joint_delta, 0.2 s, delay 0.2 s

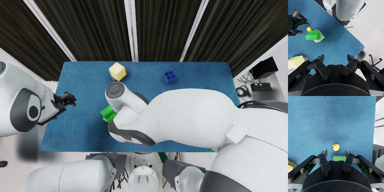R joints 24 13 27 -139 -12 150 108, 299 142 76, 0 0 -100, -100 4 0, 63. L joints 14 -52 16 -166 14 115 109, 240 389 246, 0 0 -100, -70 71 0, 85. Camera 114 21 851, 37 4 -93, 12 -99 0

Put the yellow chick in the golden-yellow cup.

R515539475498462537526496 L500500500500500500500499
